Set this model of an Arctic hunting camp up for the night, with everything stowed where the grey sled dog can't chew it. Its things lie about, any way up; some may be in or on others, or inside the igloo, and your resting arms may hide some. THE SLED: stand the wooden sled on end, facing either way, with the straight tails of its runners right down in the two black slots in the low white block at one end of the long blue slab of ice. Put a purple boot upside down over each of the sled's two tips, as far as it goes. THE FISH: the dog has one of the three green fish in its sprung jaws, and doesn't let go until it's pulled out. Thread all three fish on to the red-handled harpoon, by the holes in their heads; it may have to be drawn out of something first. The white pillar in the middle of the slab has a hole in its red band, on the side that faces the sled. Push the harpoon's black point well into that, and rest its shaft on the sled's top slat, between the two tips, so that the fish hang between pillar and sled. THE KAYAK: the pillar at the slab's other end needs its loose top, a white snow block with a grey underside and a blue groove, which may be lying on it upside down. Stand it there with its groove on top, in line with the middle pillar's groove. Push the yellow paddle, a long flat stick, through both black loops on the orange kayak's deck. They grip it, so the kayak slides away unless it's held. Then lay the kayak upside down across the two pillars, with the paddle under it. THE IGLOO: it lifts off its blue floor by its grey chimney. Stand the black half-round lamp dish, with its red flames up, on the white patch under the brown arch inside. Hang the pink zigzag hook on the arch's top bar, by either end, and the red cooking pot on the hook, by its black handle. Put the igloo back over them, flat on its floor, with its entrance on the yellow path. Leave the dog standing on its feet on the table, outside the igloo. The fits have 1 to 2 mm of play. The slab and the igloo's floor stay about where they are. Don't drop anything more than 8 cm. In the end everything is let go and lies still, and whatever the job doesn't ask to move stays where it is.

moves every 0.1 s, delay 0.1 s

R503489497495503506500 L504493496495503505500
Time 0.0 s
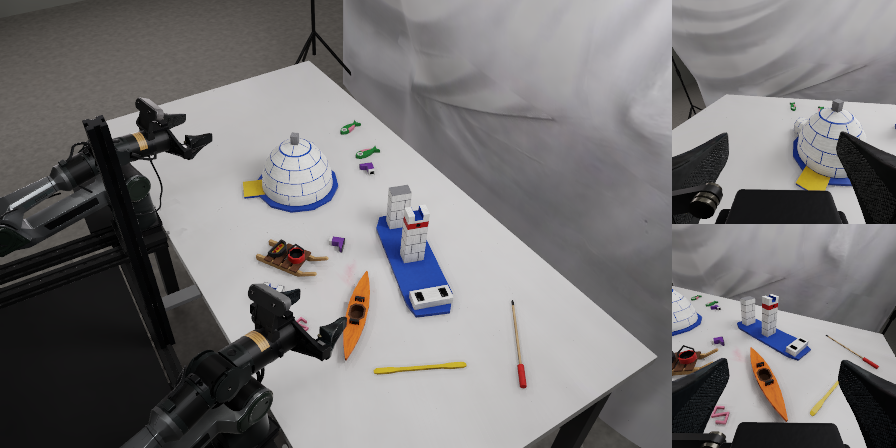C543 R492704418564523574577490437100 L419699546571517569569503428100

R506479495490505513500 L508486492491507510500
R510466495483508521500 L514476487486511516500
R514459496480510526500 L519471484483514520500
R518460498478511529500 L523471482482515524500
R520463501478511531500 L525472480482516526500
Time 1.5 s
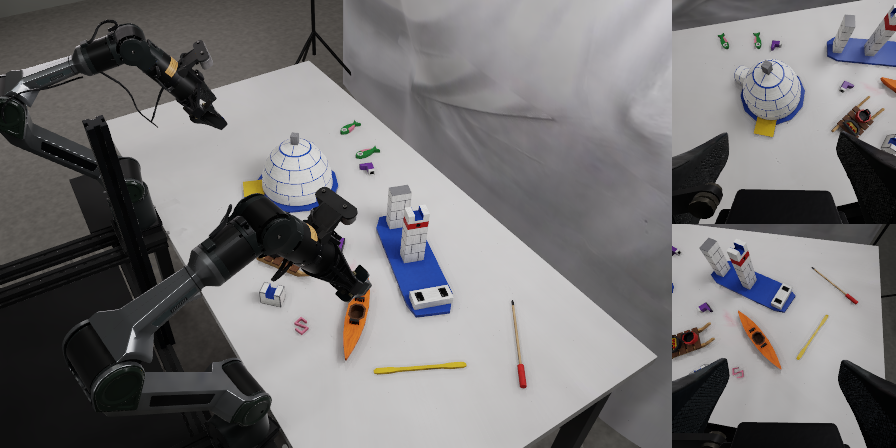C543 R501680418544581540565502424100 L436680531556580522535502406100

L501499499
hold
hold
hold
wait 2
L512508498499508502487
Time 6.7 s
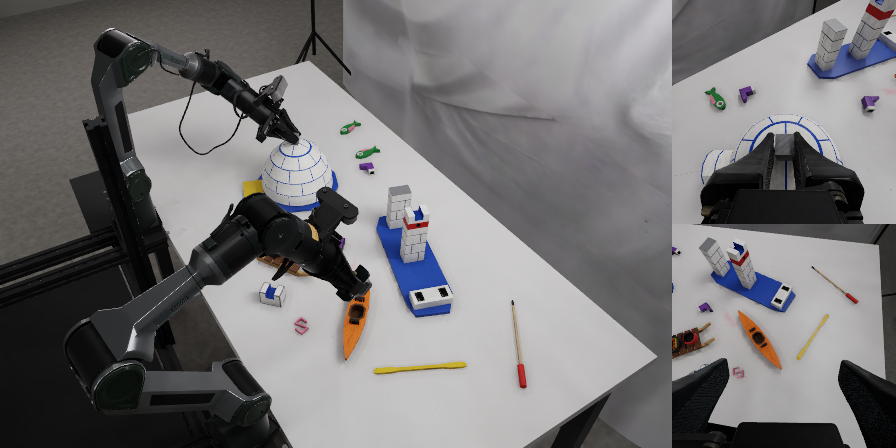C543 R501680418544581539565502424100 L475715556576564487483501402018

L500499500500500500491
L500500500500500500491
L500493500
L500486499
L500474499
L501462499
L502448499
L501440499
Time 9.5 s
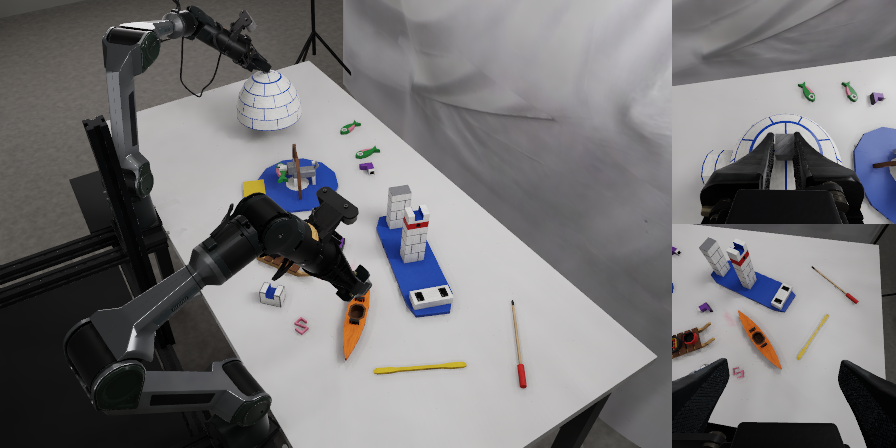C543 R501680418544581539565502424100 L454707617571565525534498406018

L499531508503498499490
L499524507503498499490
L499514507503498499490
L498507506503498499490
L498500506502498499490
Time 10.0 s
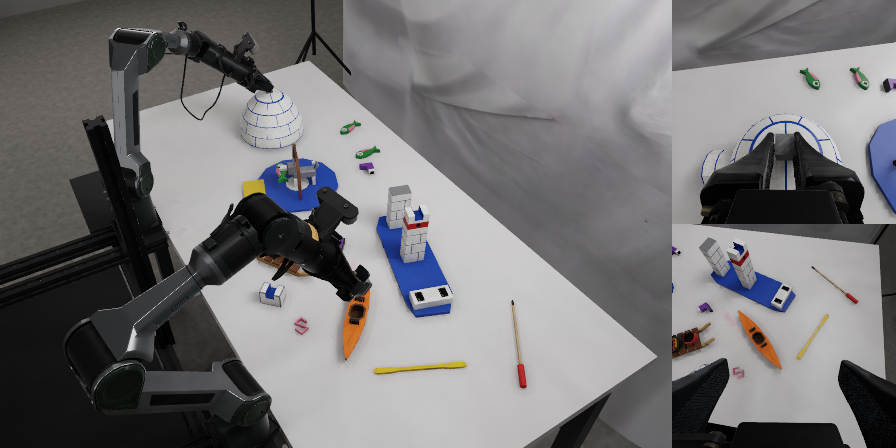C543 R501680418544581539565502424100 L454717618572565526534500406018

L498499505
L498498505
L498498505
L498498505
L498498505
L498498505
L498498504
L498498503
L499499502
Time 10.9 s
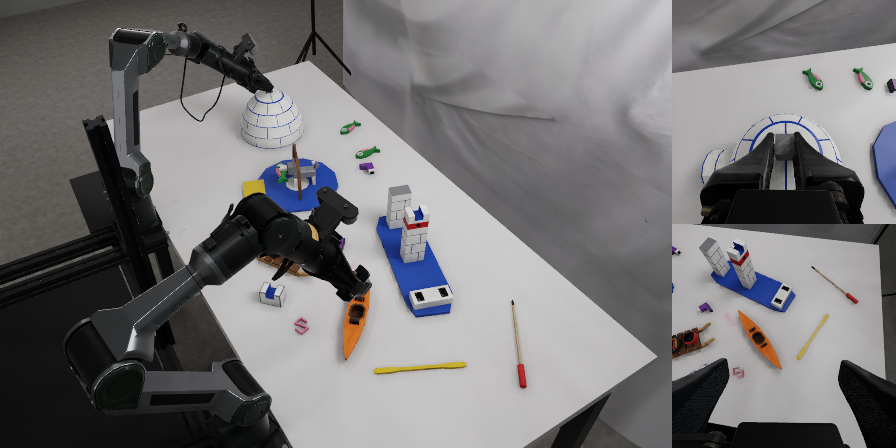C543 R501680418544581539565502424100 L454717619572564527535500406018

L500499501
hold
hold
hold
hold
L501499500501500500518
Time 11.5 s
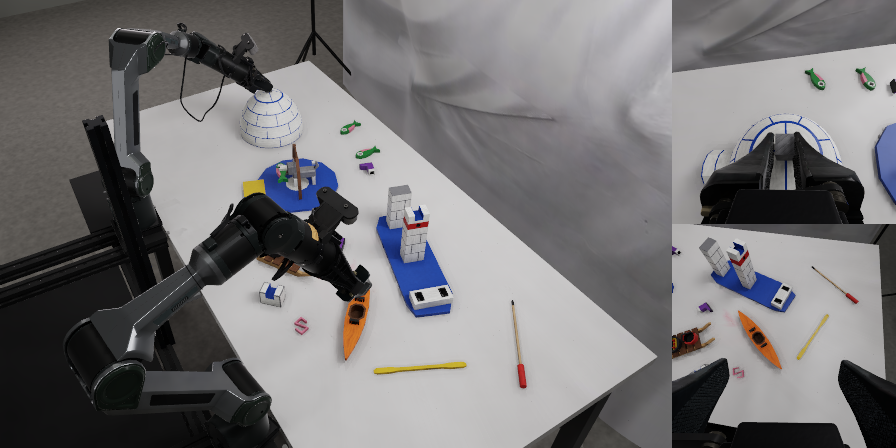C543 R501680418544581539565502424100 L453717619571564528536501407018

L500499500501500500518
L500499500500500500512
hold
L492489495
L484479491
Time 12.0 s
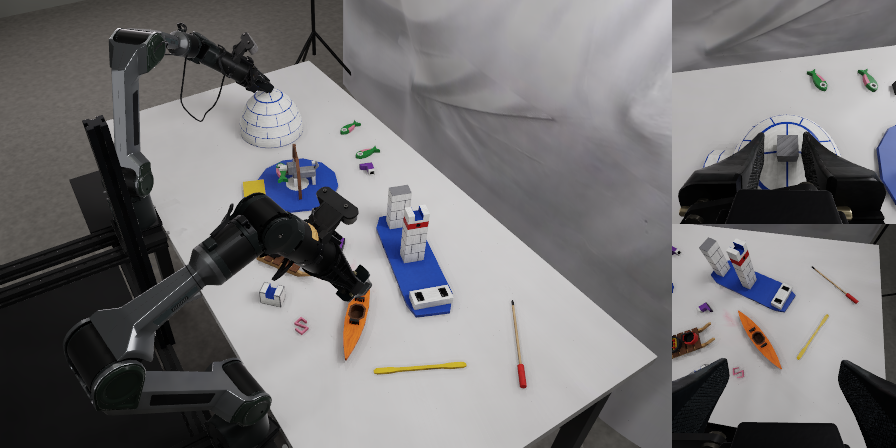C543 R501680418544581539565502424100 L452715620571564530537502407035

L486480476498502502500
L492488460495504504500
L503506440492505507500
L511518427491506509500
L518526421491507511500
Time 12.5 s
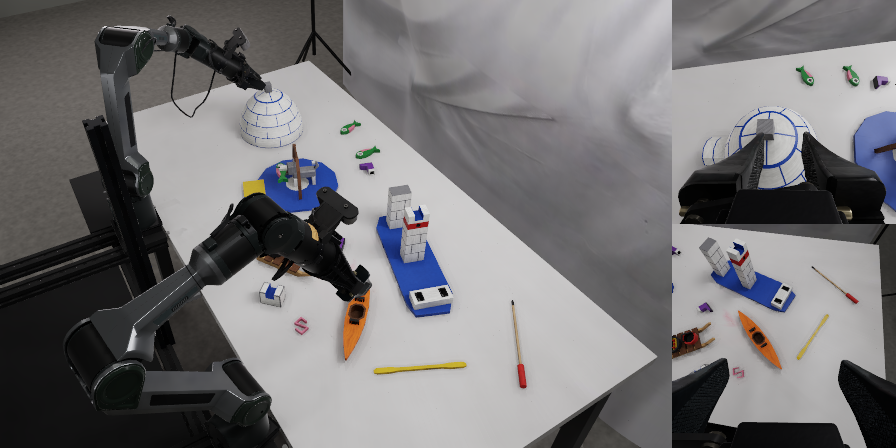C543 R501680418544581539565502424100 L451712604569569523534498406035

L520529424492507513500
L523530427494507514500
L524530429496507514500
L526528430498507513500
L526525432500507513500
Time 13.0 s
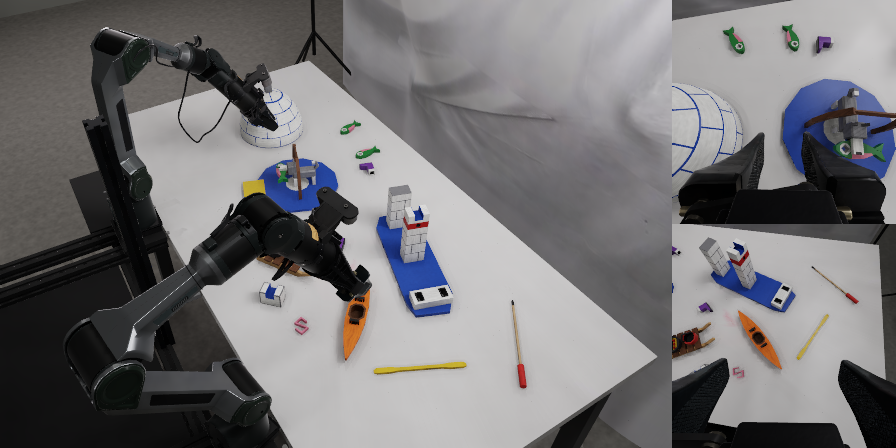C543 R501680418544581539565502424100 L461723574557582510523496403035

L523520441502507510500
L519515450503506507500
L510509471503503504500
L503504486
L498502497
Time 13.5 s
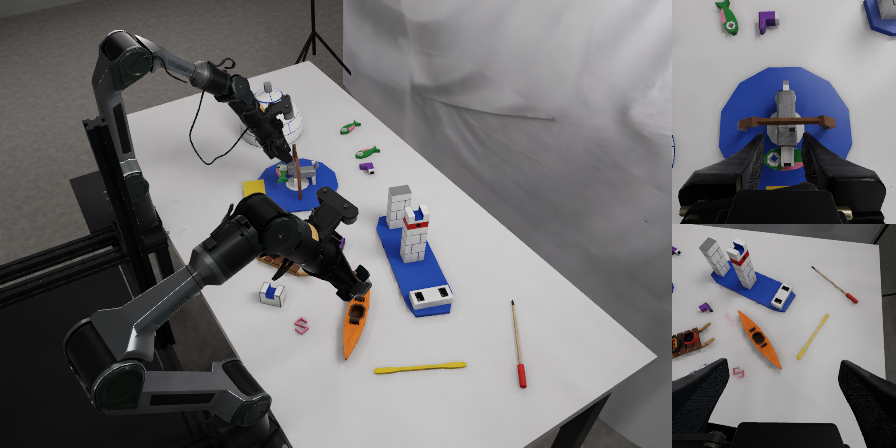C543 R501680418544581539565502424100 L469728555549587507516499401035

L497501499
L497502499
L497502498
L498501498
hold
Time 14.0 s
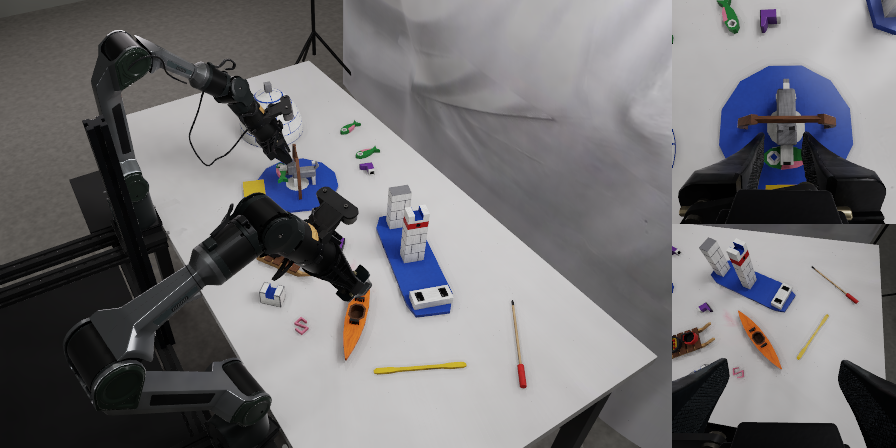C543 R501680418544581539565502424100 L469728555549587508516500401035

hold
hold
hold
L504509500
L508518501
L509524501
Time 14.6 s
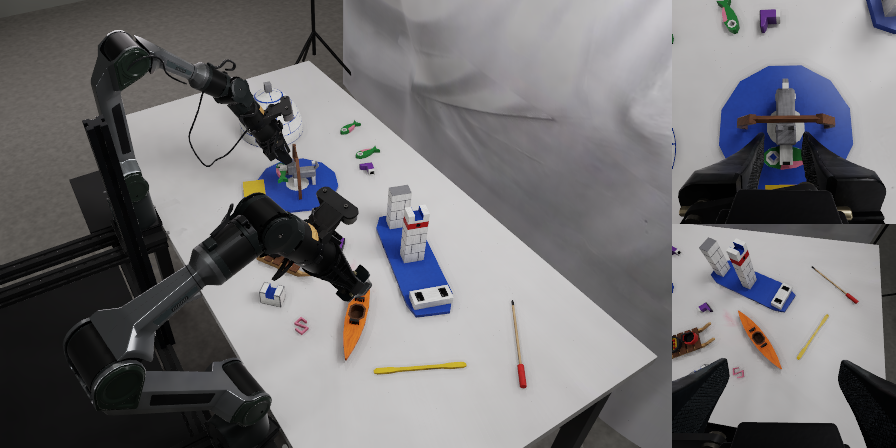C543 R501680418544581539565502424100 L470730555550586509517501401035

L509526500500500500500
L506521500
L505516500
L503511500
L501508499
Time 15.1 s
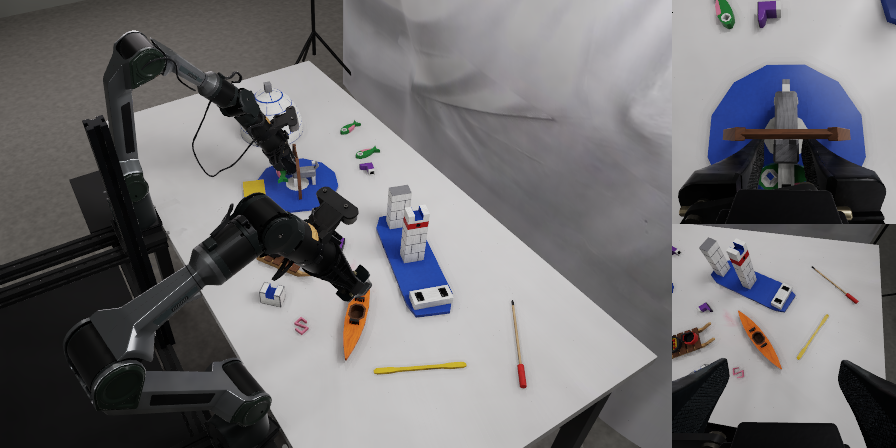C543 R501680418544581539565502424100 L472736556550586510517502401035

L500506499
L500505499
L500505498
L500505499
L500504499
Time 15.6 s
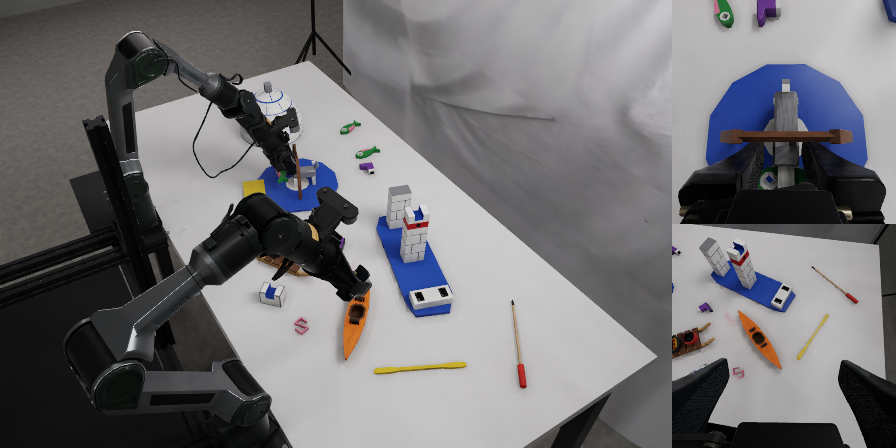C543 R501680418544581539565502424100 L472737556550586510517501401035

L500502499
hold
hold
hold
L500500500500500500475
L500500500500500500475
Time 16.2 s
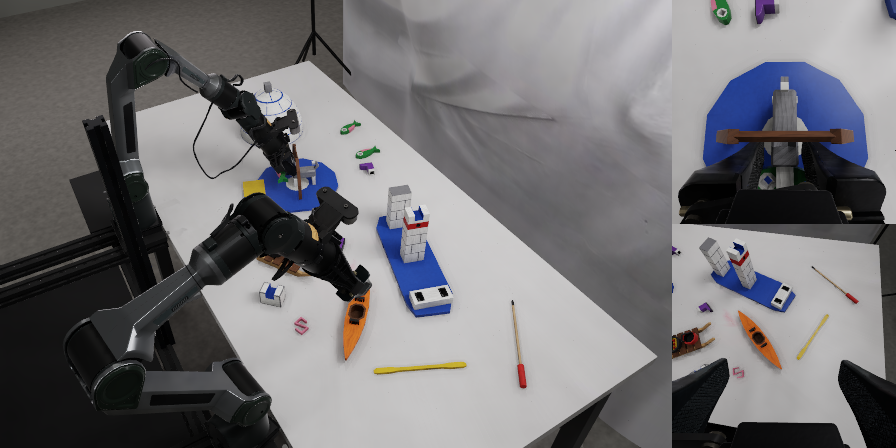C543 R501680418544581539565502424100 L472738555550586509517501401023

L500500500500500500488
L500500500500500500489
L500500500500500500489
L500500500500500500489
L496496500
L491492499
L480492497
L471492495
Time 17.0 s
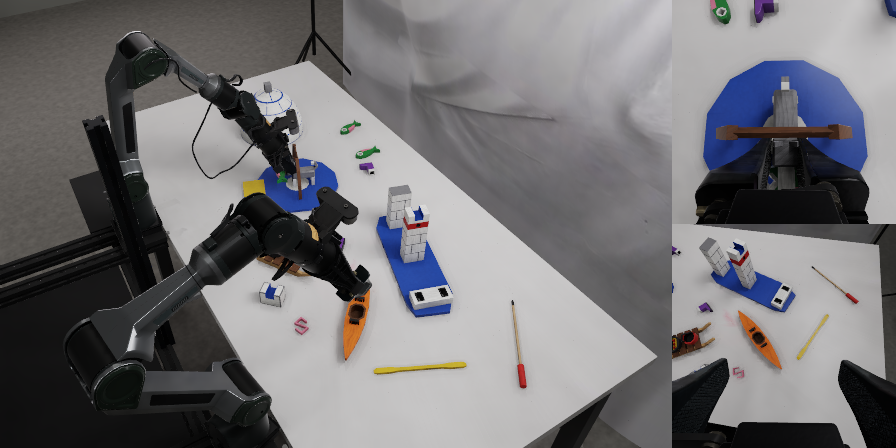C543 R501680418544581539565502424100 L470737555549587510516502401022

L463490494
L460488493
L463484482499507499490
L467482470499514500490
L474481454499523500490
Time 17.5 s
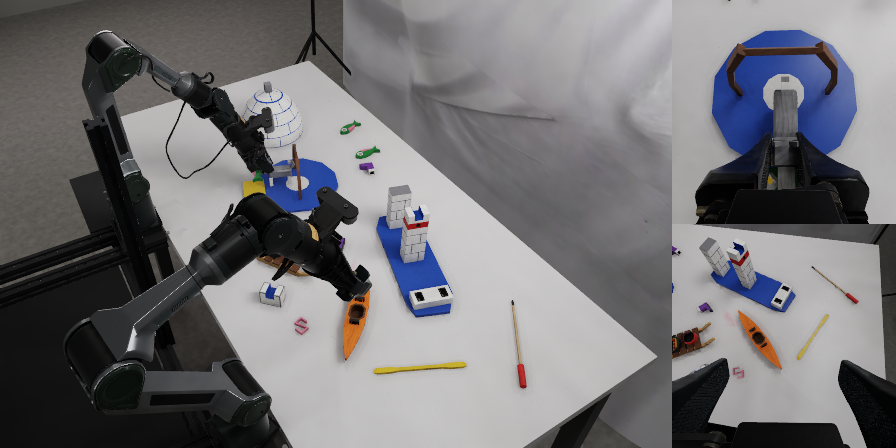C543 R501680418544581539565502424100 L455733550550587507512502401022

L477482445500529501490
L478491441500532501490
L477500438499533502490
L478511441500532501490
L480516444500530501490
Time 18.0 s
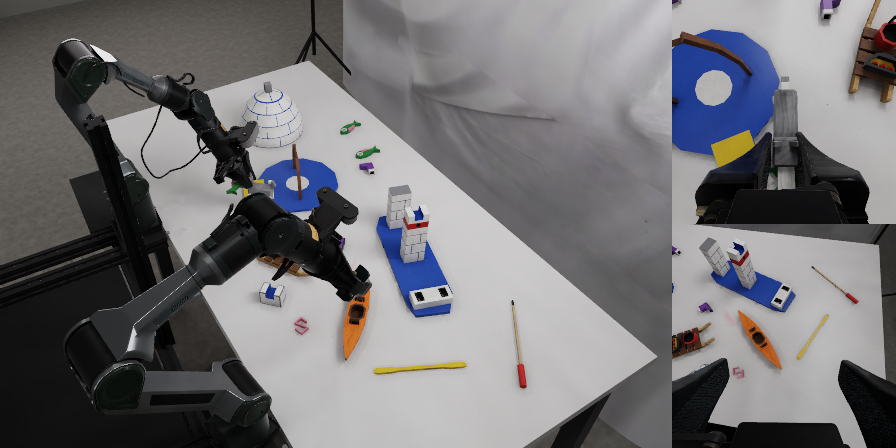C543 R501680418544581539565502424100 L446731527546588487470501405022

L486520459500522500490
L491522473499515499490
L497519487500507499490
L500516496500503499490
L501509499
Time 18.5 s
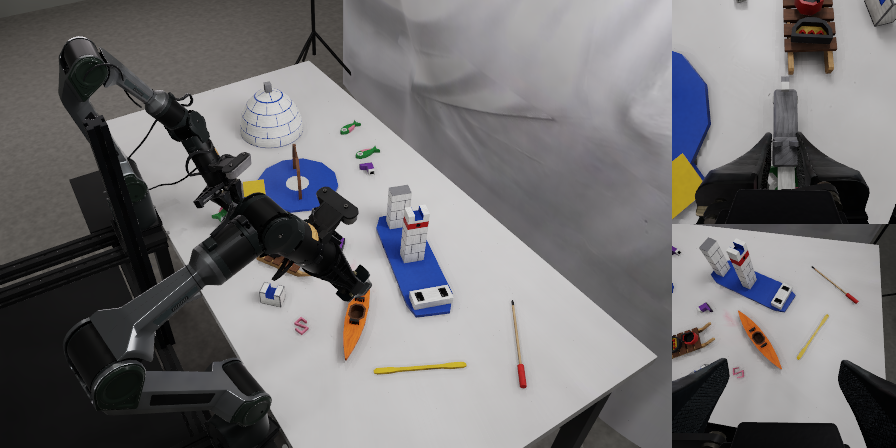C543 R501680418544581539565502424100 L442739516542588477450501413022

L500504499
L498503499
L497503500
L497503500
L497502500
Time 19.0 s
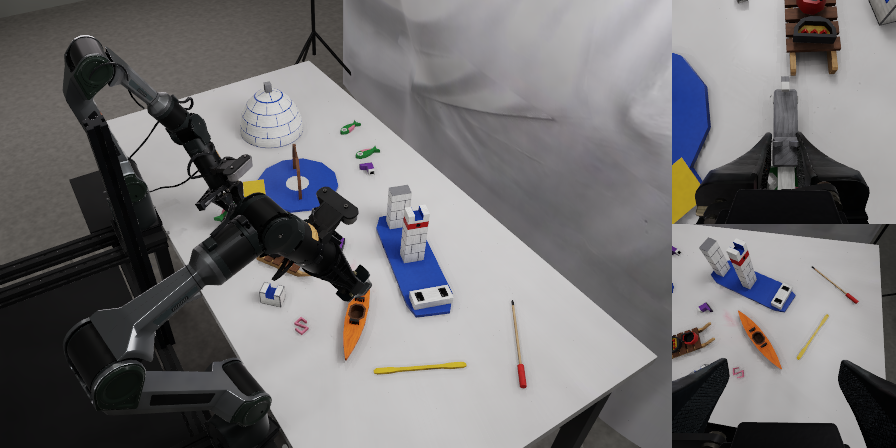C543 R501680418544581539565502424100 L443740516543587476450501414022

L497502499
L497502499
L497502499
L497502499
L498502499
L498502499
L498502499
L498502499
L498502499
L498501499
hold
L499501500500500500516
L499501500500500500516
L500499500501501500510
L507494503
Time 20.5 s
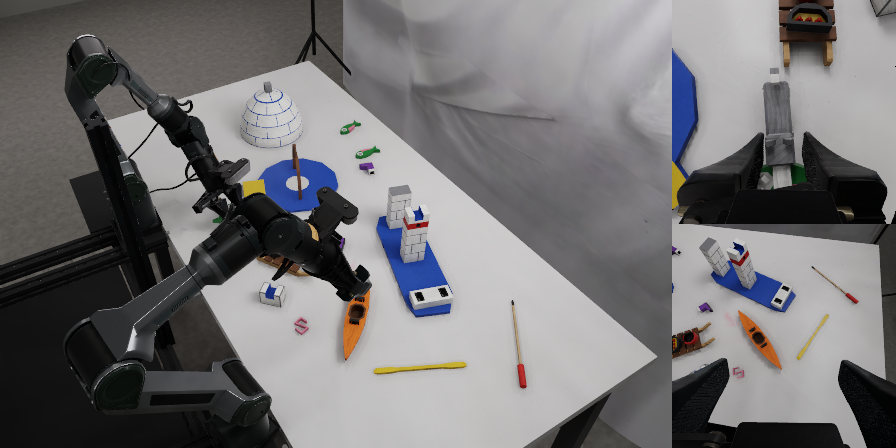C543 R501680418544581539565502424100 L440742515540588475449499414036

L508494503501500497500
L508494503501499497500
L507494503501499497500
L505495502
L499485504
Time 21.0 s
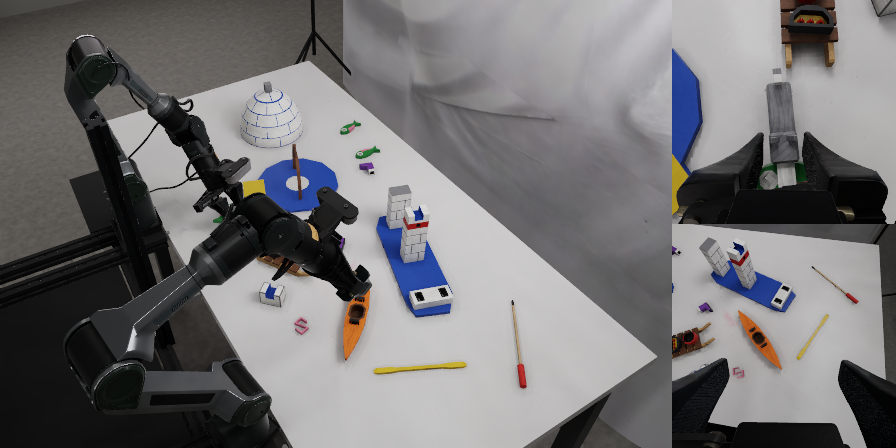C543 R501680418544581539565502424100 L441741515542588476450501414036

L494474506
L495467510501499504513
L498465512503499509513
L509472526511491512527
L517480538518485513521
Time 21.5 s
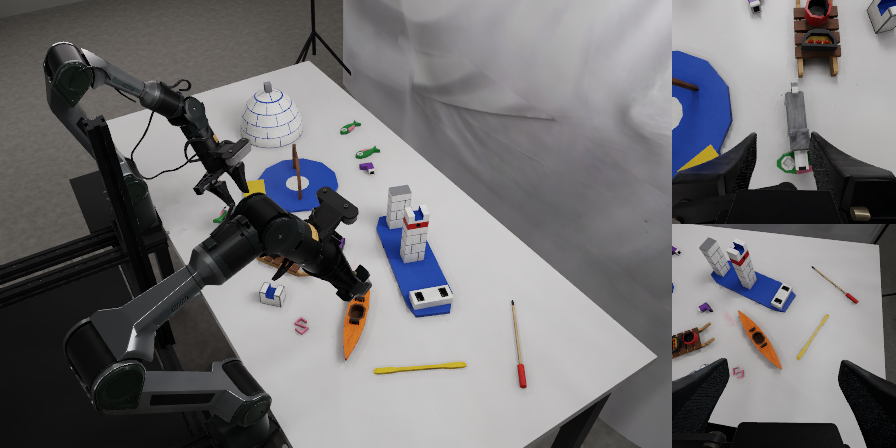C543 R501680418544581539565502424100 L443728521540590483452505412060

L524492548524481506510
L528501553528479499500
L542505536524486485500
L552502519518493476500
L542501502510500479500
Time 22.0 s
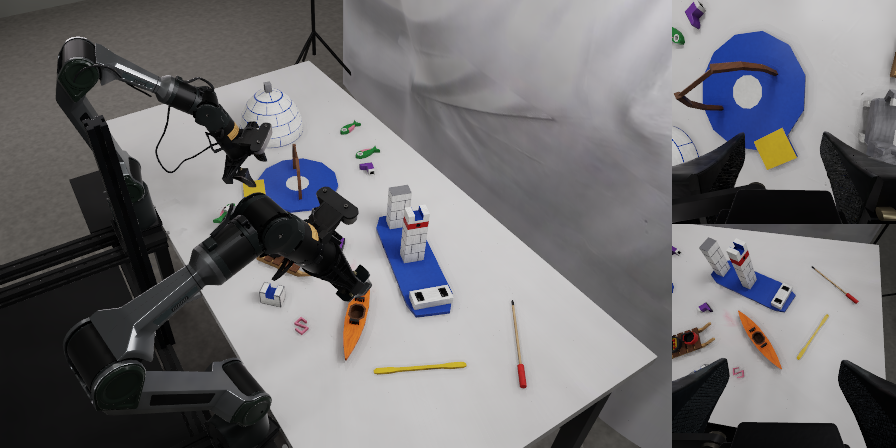C543 R501680418544581539565502424100 L459726538548584525476540411069

L535506473496508481500
L531511450487515482500
L522515441484517486500
L510513450485514493500
L500515444483516499500
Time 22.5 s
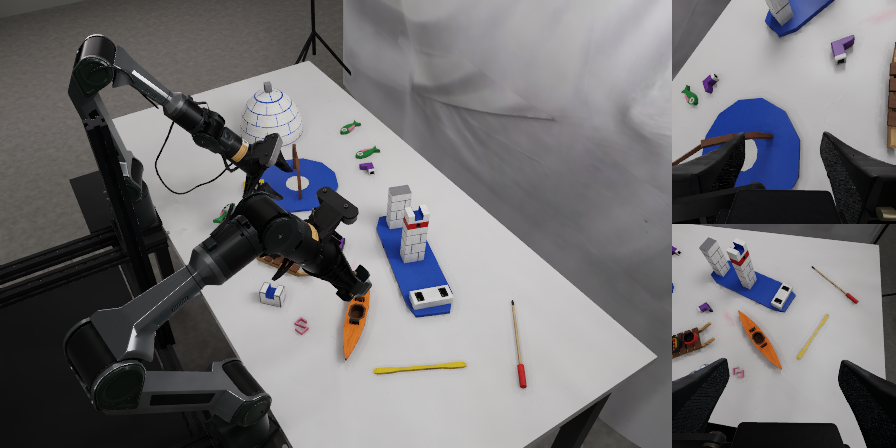C543 R501680418544581539565502424100 L469728524567574507471535411070

L488520435479518505500
L478524427476520508500
L471522435478517511500
L469519446481514512500
L477514467488509509500
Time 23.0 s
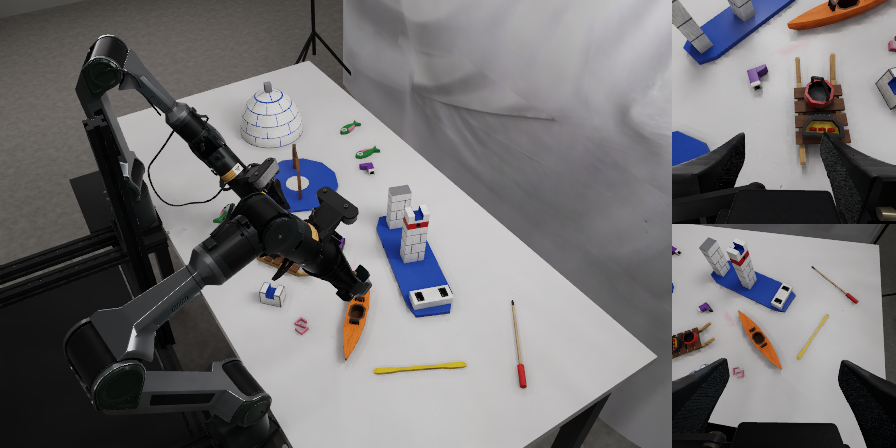C543 R501680418544581539565502424100 L464734500559576472449509414070

L485510482493505506500
L491507492497502504500
L493506495498502503500
L493506496499501503500
L493506496499501503500
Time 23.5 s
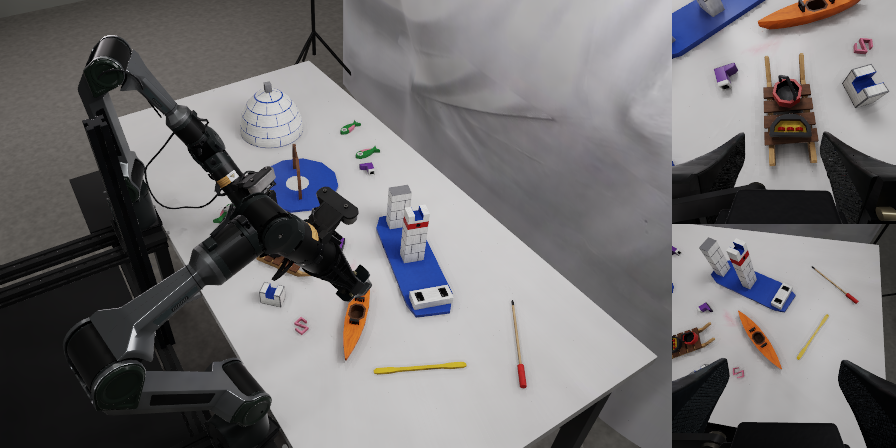C543 R501680418544581539565502424100 L462735496556576467446503416070

L494505497
L496503498
L498501499
hold
hold
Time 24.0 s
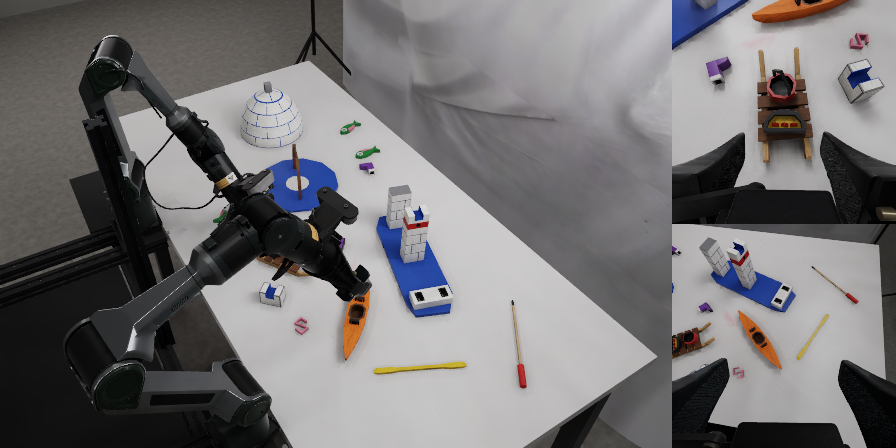C543 R501680418544581539565502424100 L460736495554577466446501416070

hold
hold
L505508497500501499500
L510516494
L513520494
L515518495
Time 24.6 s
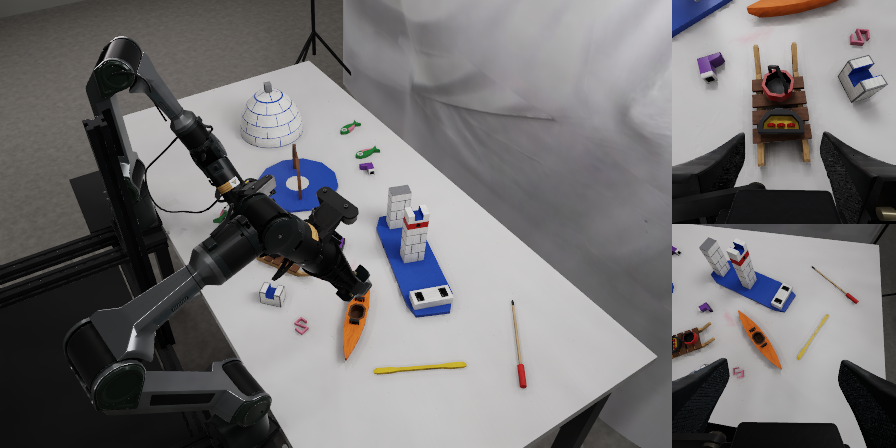C543 R501680418544581539565502424100 L461741494552578465445499416070

L514512497500500497500
L513507498500500496500
L509504500
L506502501
L504501502
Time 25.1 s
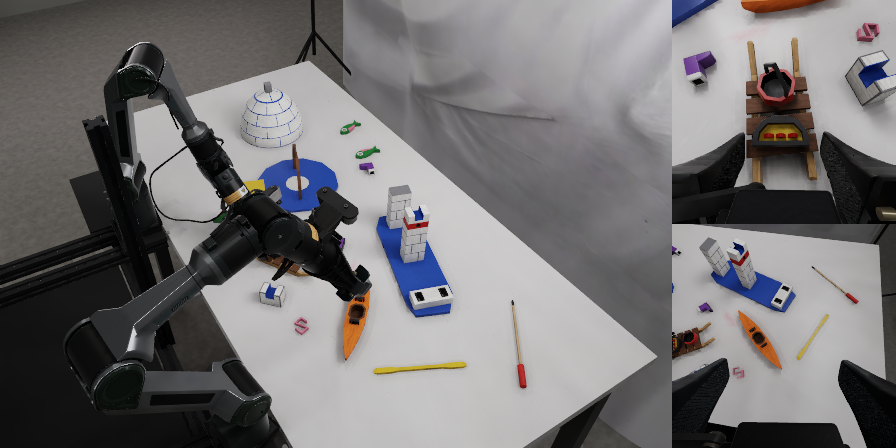C543 R501680418544581539565502424100 L464745492554576464444500417070

L504499502
L504499502
L504499501
L504498501
L503498501
L503499501
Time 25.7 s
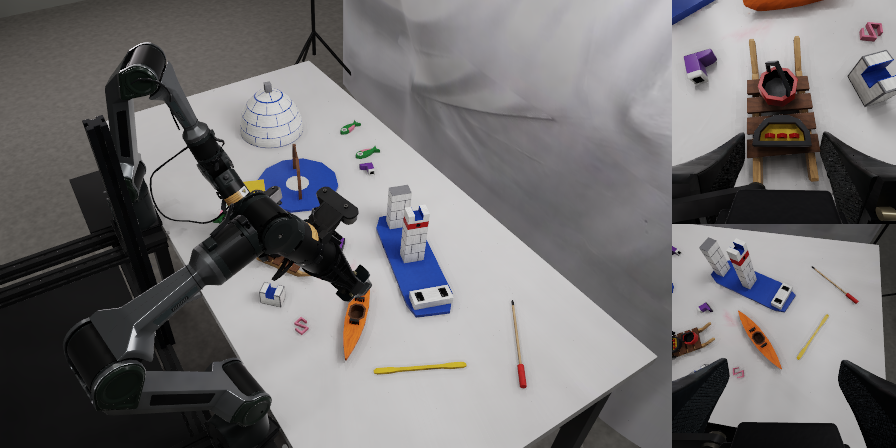C543 R501680418544581539565502424100 L464745492554576464445500416070

L502499501
hold
hold
hold
hold
L500500501501500500469
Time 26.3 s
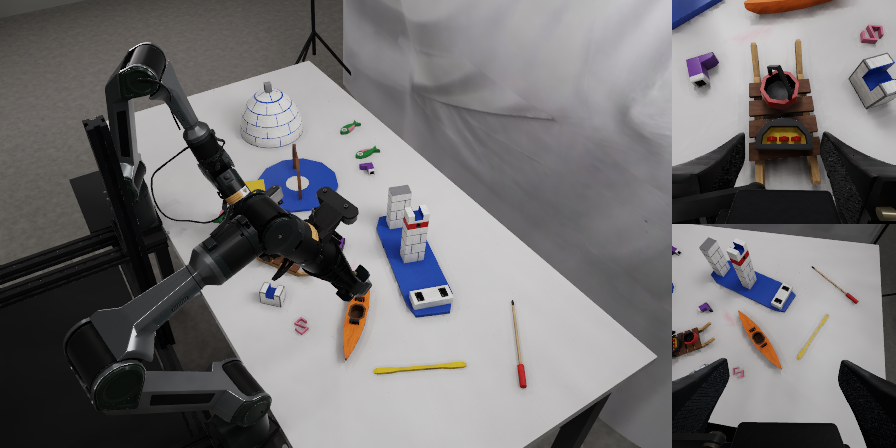C543 R501680418544581539565502424100 L465745492554576464445500416070

L499500501501500500469
L499500500501500500483
L500500500500500500490
L500500500500500500490
L500500500500500500490
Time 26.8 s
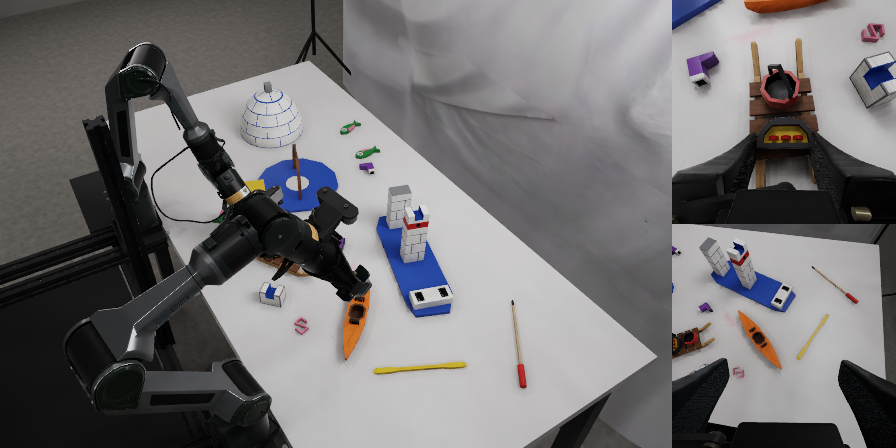C543 R501680418544581539565502424100 L465745493554576465445501416049

L500488503500499501490
L500475506500498501490
L504474524500491500490
L508480541500485500490
L508489560500478500490
L506493570499475500490
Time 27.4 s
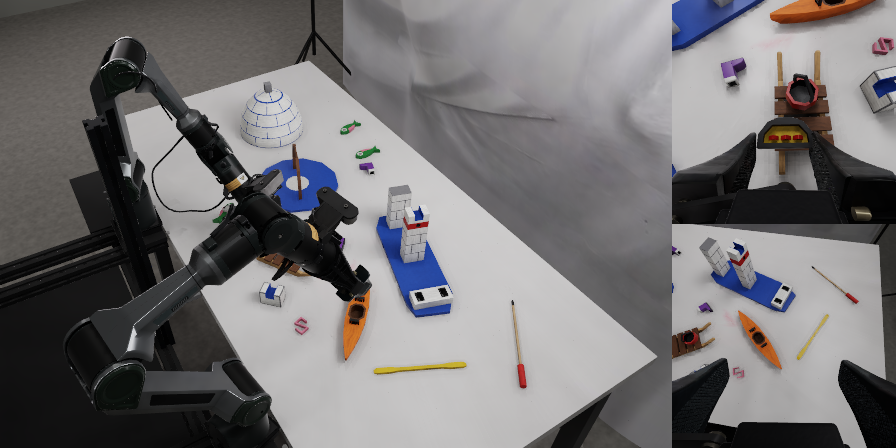C543 R501680418544581539565502424100 L466738503558577473456502410049

L501495575500474500490
L497496575500474499490
L494497575500474499490
L494499575500474499490
L503507573500476499490
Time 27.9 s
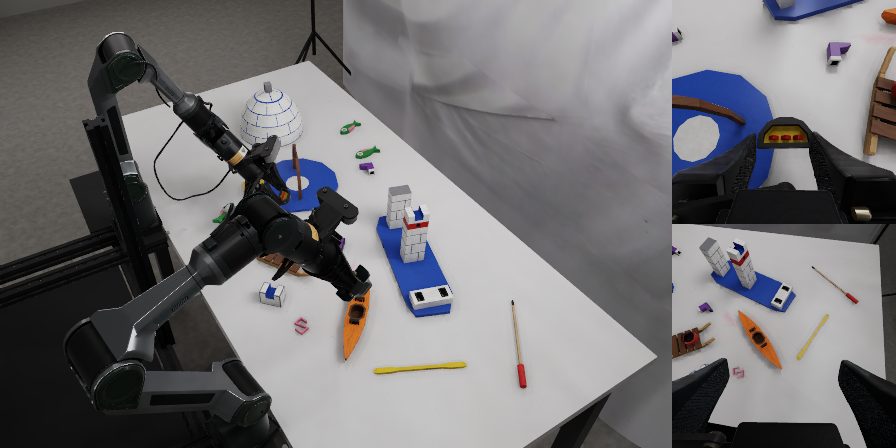C543 R501680418544581539565502424100 L466736534565576496492502400049

L512515569500478499490
L517522555500483500490
L519523542500487500490
L512516524500493500490
L506509512500496500490
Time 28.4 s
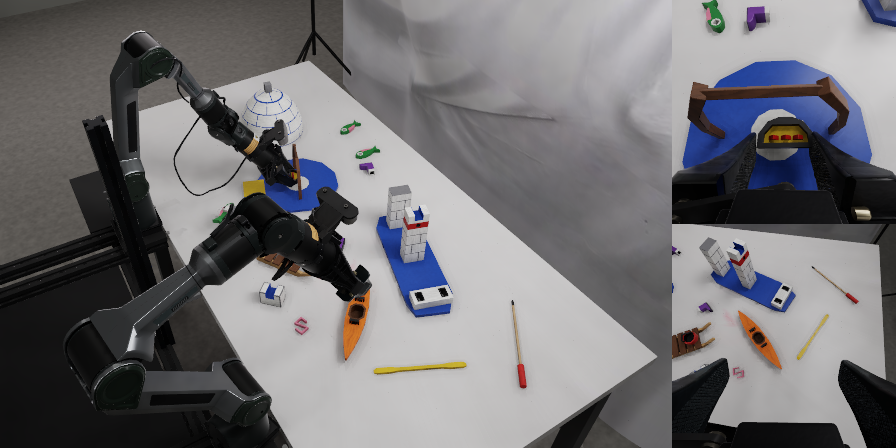C543 R501680418544581539565502424100 L472744555564576511515502401049

L501503505
L500502503
L500501502
L500501502
hold
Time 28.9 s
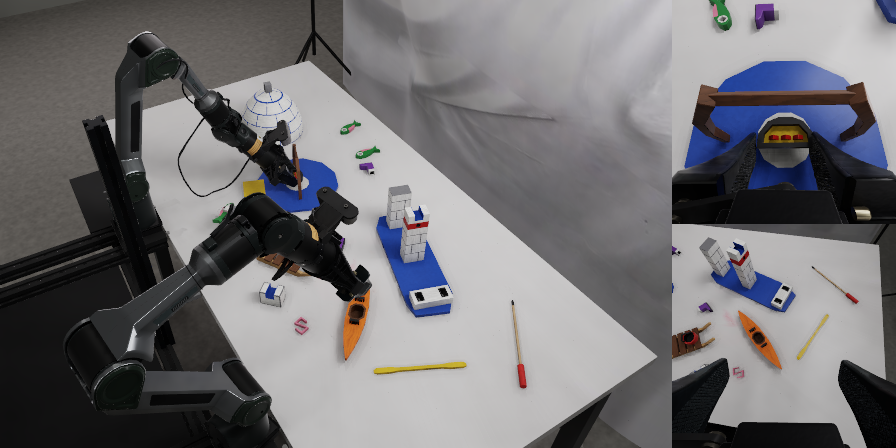C543 R501680418544581539565502424100 L472745556563576512517502401049

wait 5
L500504499
L501507499500501499490
L501508499
L501507498
L501503498
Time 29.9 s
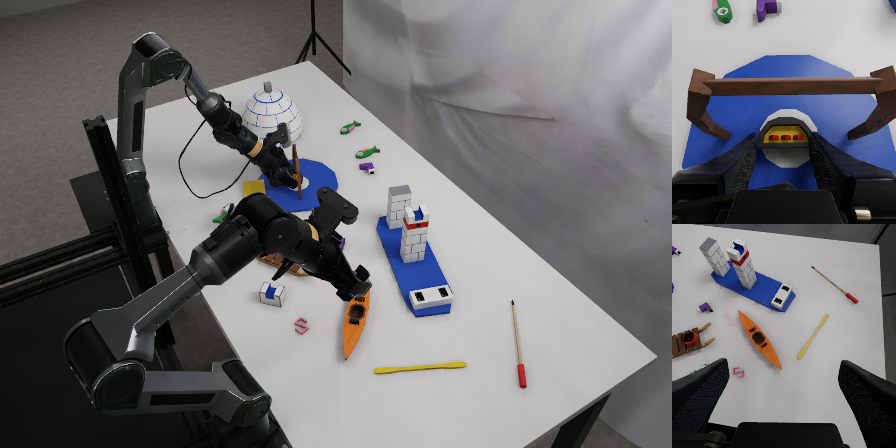C543 R501680418544581539565502424100 L472747556563577512517502401049

L501501497
L501500497
L501500496
L501500496
L501500496
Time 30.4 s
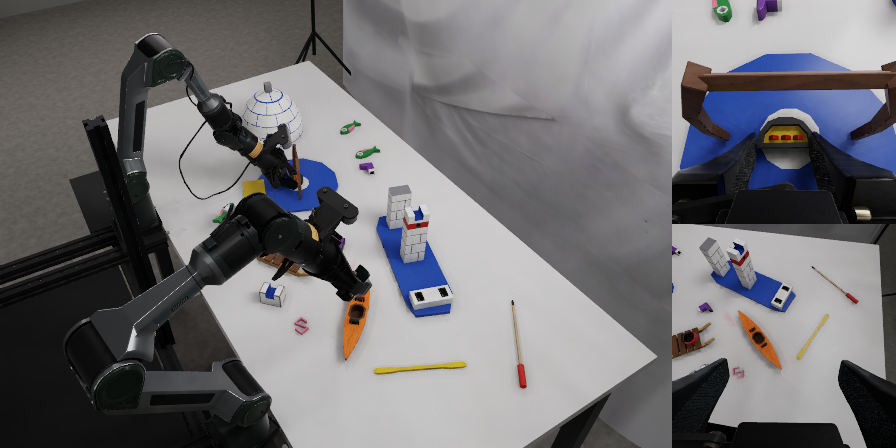C543 R501680418544581539565502424100 L472747557564576512517502401049

L500500497
L499501497
L499501497
L499501498
hold
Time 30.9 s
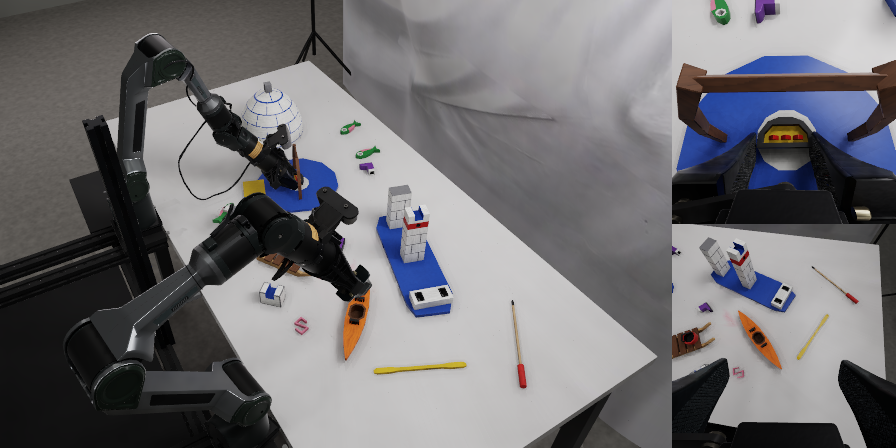C543 R501680418544581539565502424100 L472748556564576512516501401049

hold
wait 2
R501509508494492500493 L500500500500500500515
R502519517488485501493 L500500500500500500515
R500531526481477501486 L500500500500500500510
R500537531478472501489
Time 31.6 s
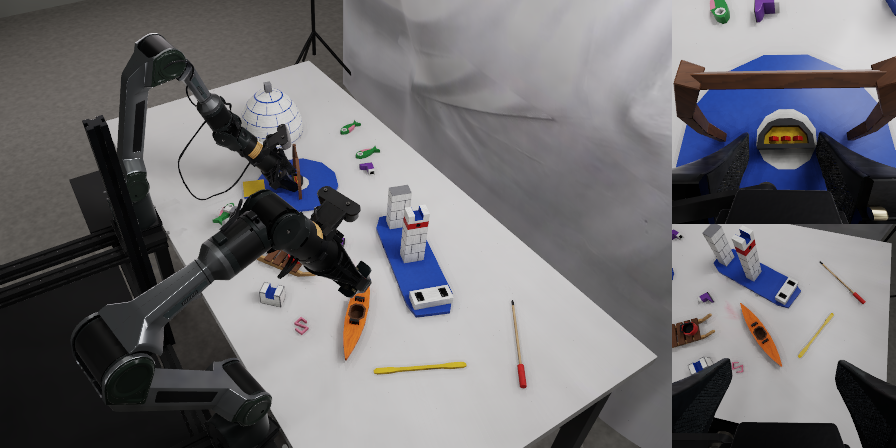C543 R501685422536586536574497433090 L472748556564576512516501401063

R498541531476469500486 L494491499
R495543530476468500490 L488483499
R491543528477467499486 L484476498
R488544526477467499489 L482473499
R485544523478466499486 L486482501
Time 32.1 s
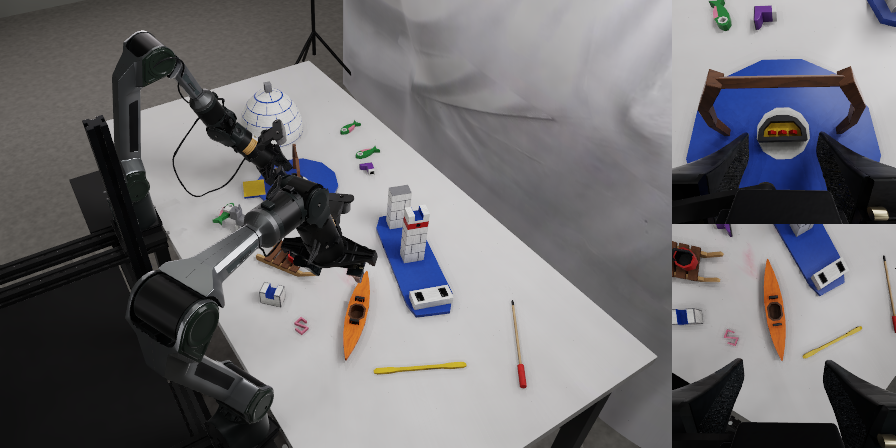C543 R498703434521596518596484476069 L469741554565575510515501401063

R483545521478466499490 L492491502501498502500
R480545518478466499487 L495497503501498502500
R479545515478465499490 L496499504
R477544512478465499494 L497499504
R477544509478465499500 L497498503
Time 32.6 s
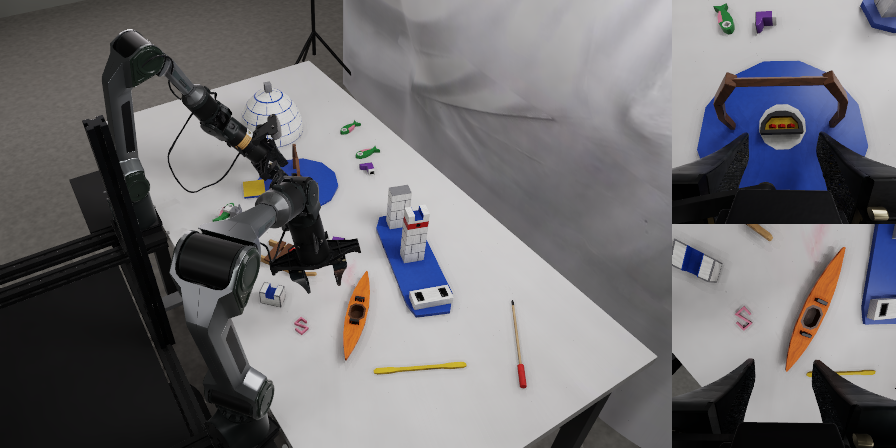C543 R490721442516599496595485528052 L467739554565576510515501401063

R476544505478465499500 L498499503
R476543503479465499500 L499499502
R478538500481468499500
R481534498483471499500
R489521496489481499500
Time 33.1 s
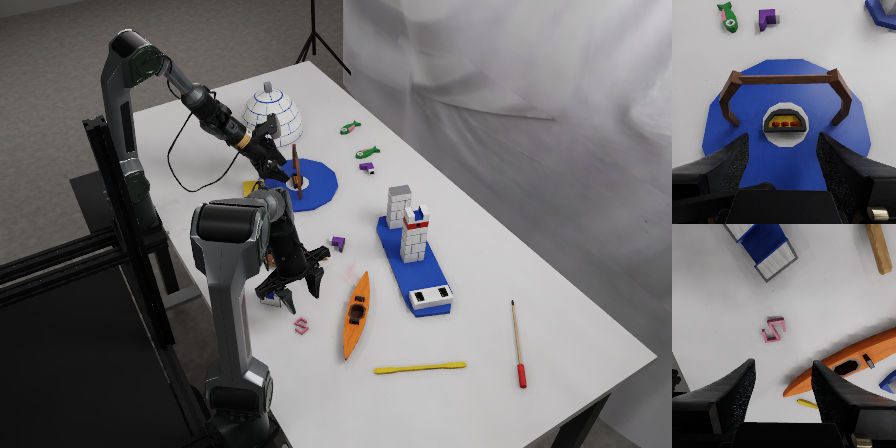C543 R481738445522595478573499569051 L466739555564576512516502401063

R495510496494490499500
R499503496497495499500
R501501496498497498500
R501501496498498499500
R501501496
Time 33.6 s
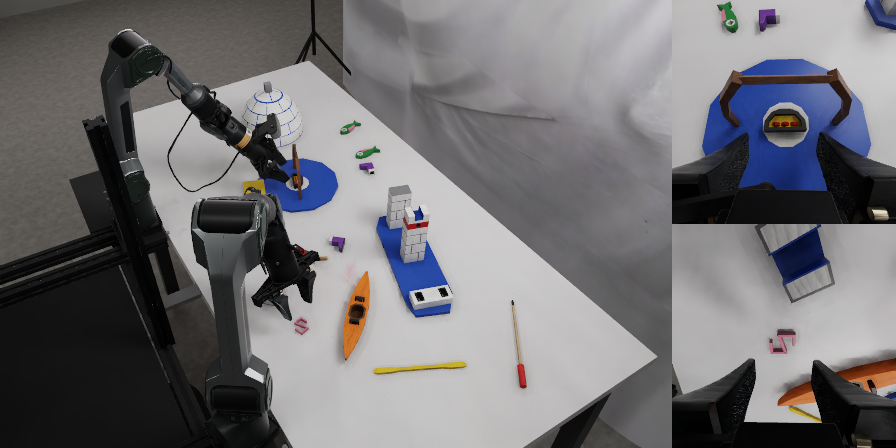C543 R480740445524594476567502574051 L466739555564576512516502401063

R500501496
R500501497
R500501498
hold
hold
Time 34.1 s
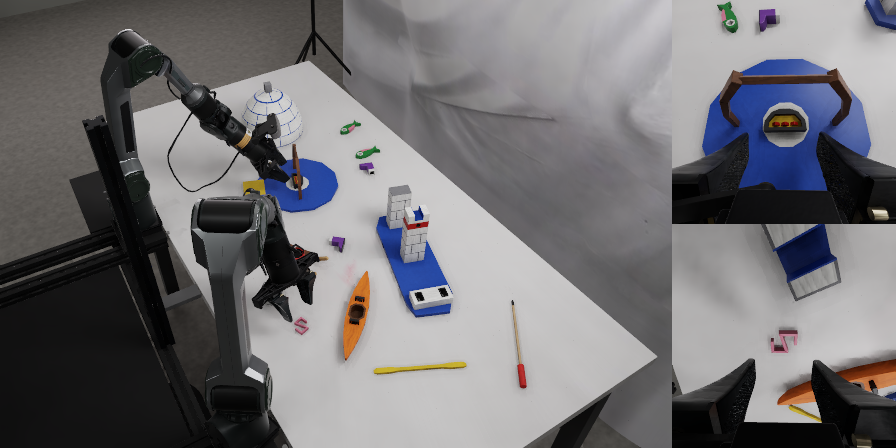C543 R480740444525594475566503575051 L466739555564576512516502401063

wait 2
R502509498
R504519496
R505524497501500499500
R505524499
R505518501503502500500
R504513501503502500500
